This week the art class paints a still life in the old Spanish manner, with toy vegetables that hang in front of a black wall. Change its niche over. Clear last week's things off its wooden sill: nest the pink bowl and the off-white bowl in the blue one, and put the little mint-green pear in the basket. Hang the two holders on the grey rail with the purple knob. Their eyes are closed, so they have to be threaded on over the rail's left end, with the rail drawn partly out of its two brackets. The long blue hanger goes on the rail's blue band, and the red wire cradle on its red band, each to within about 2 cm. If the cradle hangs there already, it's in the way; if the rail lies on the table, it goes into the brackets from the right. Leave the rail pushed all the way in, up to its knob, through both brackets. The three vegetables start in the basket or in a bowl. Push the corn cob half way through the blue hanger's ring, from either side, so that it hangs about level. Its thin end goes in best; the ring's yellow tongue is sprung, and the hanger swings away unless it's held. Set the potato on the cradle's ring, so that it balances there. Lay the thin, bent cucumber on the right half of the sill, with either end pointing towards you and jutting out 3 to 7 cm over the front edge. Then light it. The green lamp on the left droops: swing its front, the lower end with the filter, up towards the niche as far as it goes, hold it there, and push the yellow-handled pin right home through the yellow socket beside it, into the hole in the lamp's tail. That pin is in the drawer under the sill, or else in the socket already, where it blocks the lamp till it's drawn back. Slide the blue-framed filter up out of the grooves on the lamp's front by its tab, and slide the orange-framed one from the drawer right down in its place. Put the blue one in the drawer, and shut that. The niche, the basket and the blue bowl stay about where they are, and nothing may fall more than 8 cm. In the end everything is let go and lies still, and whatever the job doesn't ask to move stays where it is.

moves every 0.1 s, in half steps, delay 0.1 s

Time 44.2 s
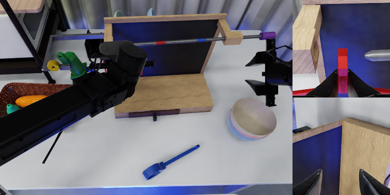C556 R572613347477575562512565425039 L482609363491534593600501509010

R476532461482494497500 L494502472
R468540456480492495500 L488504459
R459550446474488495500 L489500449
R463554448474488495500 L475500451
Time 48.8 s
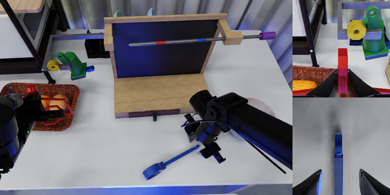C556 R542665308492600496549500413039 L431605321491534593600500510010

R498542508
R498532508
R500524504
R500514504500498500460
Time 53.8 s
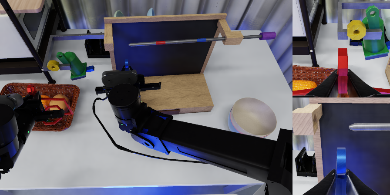C556 R485610352487508599599501513011 L431605321491534593600500510010

R478476535514502501490
R486480537510500501490
R490486538506498500490
R488490527506498502490
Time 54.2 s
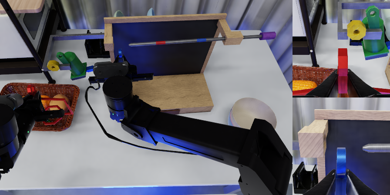C556 R482607359490501599599499510011 L431605321491534593600500510010

R489492519504496502490
R491492518
R495492518
R495494516
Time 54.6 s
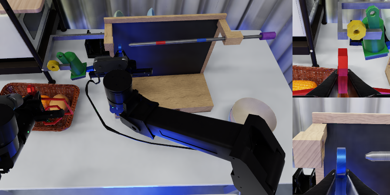C556 R481607363490500600600499510011 L431605321491534593600500510010

R495496512
R498494508
R502494506
R500494504
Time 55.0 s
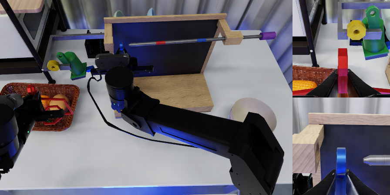C556 R482607365490500600600499510011 L431605321491534593600500510010

R498494502
R494490500
R494492500
R496490500
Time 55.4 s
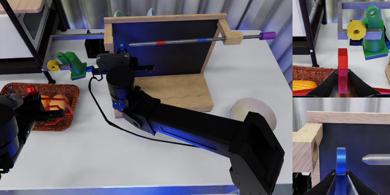C556 R482607365490501599599499510011 L431605321491534593600500510010

R496490500
R496492500
R498492500
R498492500
R496492500
R496490500
R496490498
R498492500
R498492500
R500492500
R504492500502500502490
R506492502
R510492503502502502490
R512494503
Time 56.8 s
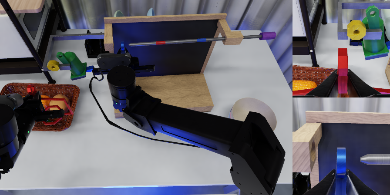C556 R483607366490501599599499510011 L431605321491534593600500510010

R514494501500502500490
R514492501
R516492501
R516492501502502502490
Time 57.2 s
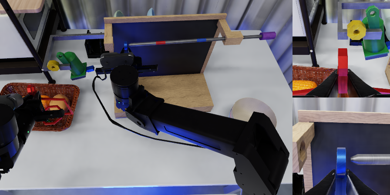C556 R486607366491501600600498509011 L431605321491534593600500510010

R516494501
R516492501502502502490
R510490503
R510490503
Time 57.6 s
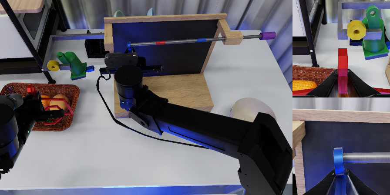C556 R488608366493502600600498507011 L431605321491534593600500510010

R514492501
R512494501
R510494503502502502490
R510494503
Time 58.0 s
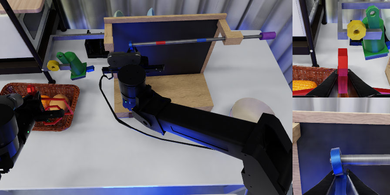C556 R490607366493501600600498507011 L431605321491534593600500510010

R508496502
R506496502
R504496500
R504496500
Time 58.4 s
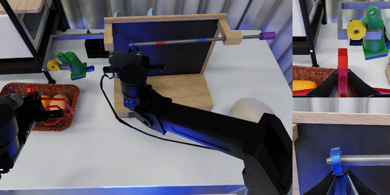C556 R491607366493501600600498507011 L431605321491534593600500510010

R502496500
R502496500
R502496500
R502496500
R502496500
R502496500
R502496500
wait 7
R506500502
R514500503500496500490
R528500506502494500490
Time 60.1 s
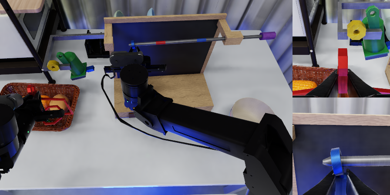C556 R492607367494501600600498506011 L431605321491534593600500510010

R536500506504492500490
R548500509504492500490 L519500513
R556500509502494500490 L541500526
R558500509 L556500537
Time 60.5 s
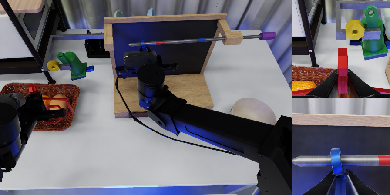C556 R500607368489499599599499510011 L433606322491535593600501509010

R554502507 L560496541
R546502505 L558494541
R544502504 L560494543
R544502504 L562494543
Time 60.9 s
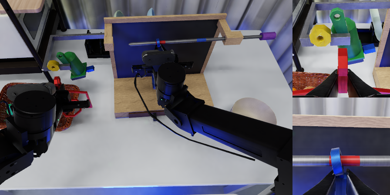C556 R511606369489499599599499511011 L445607330492536593600501508010

R544502504 L564496544
R526502503 L539496528
R524504503 L539496528
R530504504 L548494535
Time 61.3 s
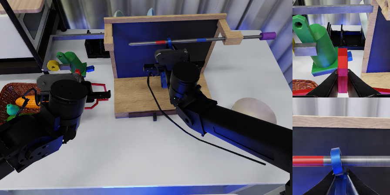C556 R518606370489499599599498511011 L456607337492536593600501509010

R544502504 L564498544
R528504504 L541500526
R524504503 L539496526
R528504504 L548496535
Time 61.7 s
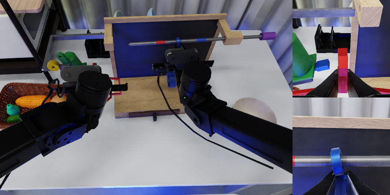C556 R524606371489499599599499511011 L465608343492536593600501508010

R542504504 L564498544
R526504503 L539504526
R528504504 L534500532
R538504504 L540496546
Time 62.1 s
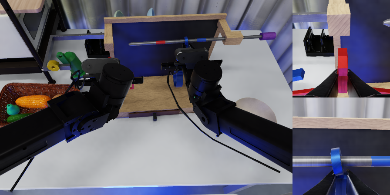C556 R531606371489498599599499511011 L475608349492535593600501508010

R538504504 L534500540502498500491
R532504504 L516506543
R530506504 L503496554
R532506504 L505496554
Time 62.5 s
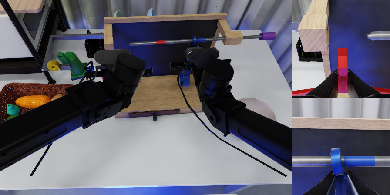C556 R537606372489498599599499511011 L480608357491535593600500510010

R524506503 L510502543
R510506501 L515502523
R504506500 L513502513
R500506500498498500519 L510504505
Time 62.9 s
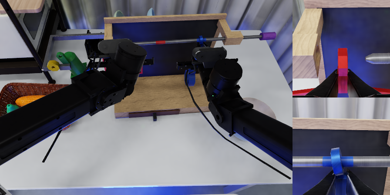C556 R541605372489498599599499511011 L481608364491534593600500510010

R500506500498498500519 L506504502
R500506500498500500516 L504504502
R498504500 L502504502
R498504500 L502506502
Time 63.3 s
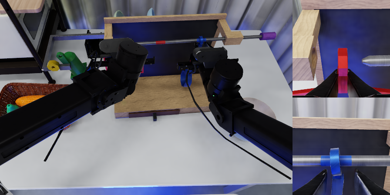C556 R542606373489498599599499511029 L482607364491534594600500510010

R498504500 L502504502
R498504500 L502504502
R498504500 L502504502
R498504500 L502506502
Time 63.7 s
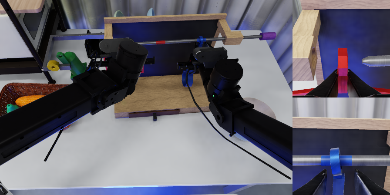C556 R542606372489499599599499511029 L482607364491534594600500510010

R501504484 L502506500
R504504468 L502504500
R515500447498498498500
R526500435496498496500 L502504500
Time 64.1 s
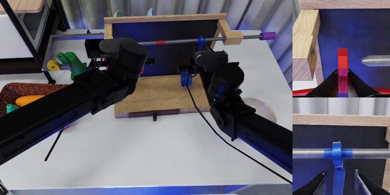C556 R542606368488499599599499512029 L482608364491534593600500510010

R545500442492494492495
R559502455489492487495
R554504467487492485500
R553506481485488485495
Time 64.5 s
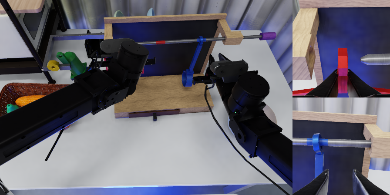C556 R552604358487503599599495514025 L482608364491535593600500510010

R563506491485486487495
R566500494485488489500
R562496499486486491494
R564496508486486491495
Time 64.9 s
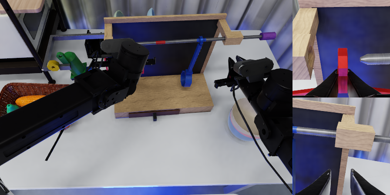C556 R565604356482513597598490519019 L482608364491535593600501509010

R565498512486486493500
R566498510488484495494
R566496510490484497494
R565496512490484499500
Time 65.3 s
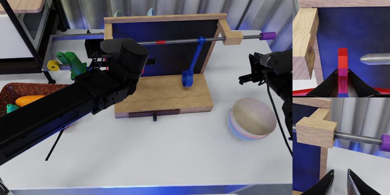C556 R579603359476521595596489526012 L482608364491535593600501510010

R563496517492484502500
R563496521492484504500
R559498523494486506500
R554496531496488506495
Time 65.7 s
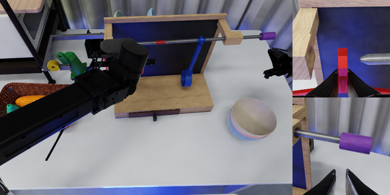C556 R593602363469526592594493534010 L482608364491535593600501510010

R548496539498488508495
R542496538498488508500
R525500523498490506500
R513500523498494504496
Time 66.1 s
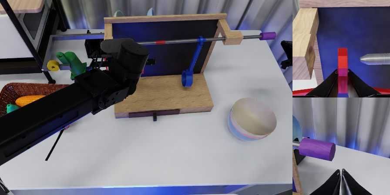C556 R603601370463526589592497538002 L482608364491535593600501510010

R509498527500494504500
R508500529
R505502524
R503500518
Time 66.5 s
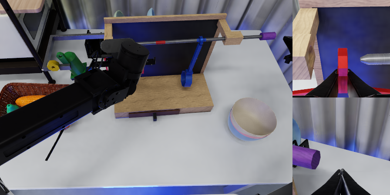C556 R605600375461525589592498540000 L482608364491535593600501510010

R501502512
R499504510
R497504514
R497502516
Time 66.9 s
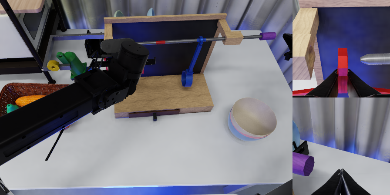C556 R605600377461525589591499541000 L482608364491535593600501510010

R499504518
R499504512
R500506506
R500504502
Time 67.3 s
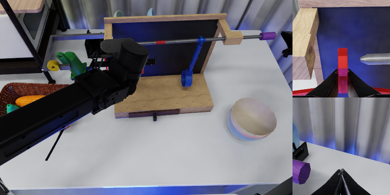C556 R605600380460525588591499541000 L482608364491535593600501510010

R500504502
R500504502
R500504502
R500504502
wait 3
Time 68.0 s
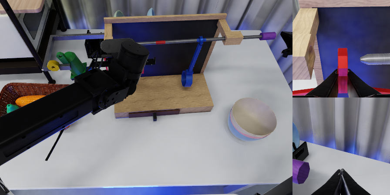C556 R605601380460525588591499541000 L482608364491535593600501510010

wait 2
L502500502
L502500504
L504500504
L506500504
L508500504
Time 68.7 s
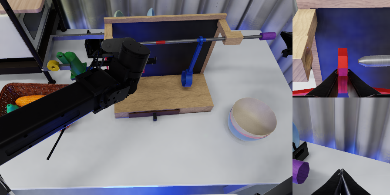C556 R605601380460525588591500541000 L483608365491535593600501510010

L514500503500502500491
L516500501
L518500501502504498491
L518500501
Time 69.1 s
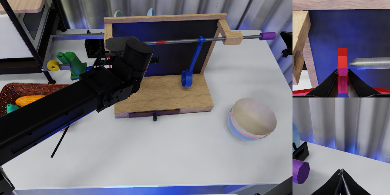C556 R605601380460525588591500541000 L485608366492534594600500509010

L520498503
L520500503500504500491
L518500501
L516498501
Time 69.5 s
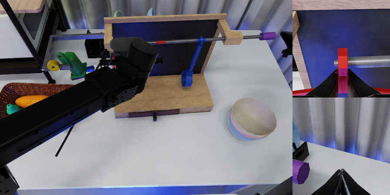C556 R605601380460525588591500541000 L488608366493534594600500507010

L514496499
L512494497500498500491
L508492496500494500491
L506494496500494500491
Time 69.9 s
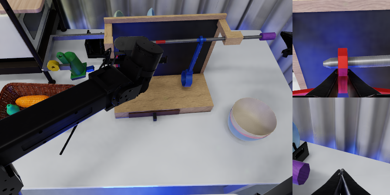C556 R605601380460525588591500541000 L490607366493534594600501507010

L506494496
L506496496500496500491
L502498498
hold
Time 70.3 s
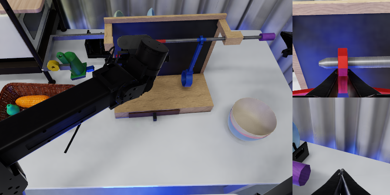C556 R605601380460525588591500541000 L491606366490534594600502510010

hold
hold
hold
L502498500
L504498500
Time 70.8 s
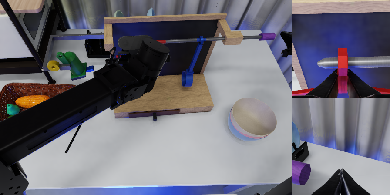C556 R605601380460525588591500541000 L492606366490534593599502510010

R490500499 L504498500
R480500497 L506500500
R470500496 L506500498
R464494494 L506500498
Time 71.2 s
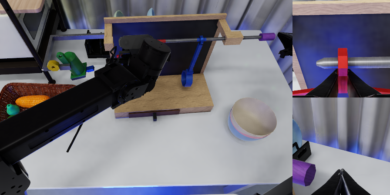C556 R602601380459526588591500542000 L492606366489534593599502511010

R466494494
R468496496
R468498496502502500500
R464498494
